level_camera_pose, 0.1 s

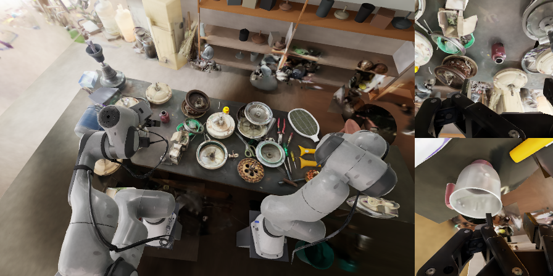R 873 992 531, 49 81 33, -67 10 73, 43. L -270 772 519, 5 86 51, -100 0 9, 88. Camera 1180, 2 87 50, 100 -2 0
R718748383549581533433510573043 L432693380505586551400500509088

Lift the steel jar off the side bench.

R719748383549581534433510573042
